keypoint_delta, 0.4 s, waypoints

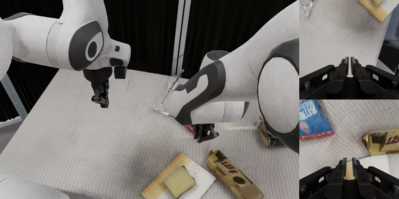R 164 718 515, -3 100 -1, 51 0 -86, 13. L -132 557 523, 2 100 0, -5 1 -100, 6. Camera 819, 0 72 69, 100 0 0

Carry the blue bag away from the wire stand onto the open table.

R531508579488500486484500494 L558548527509500504500500494
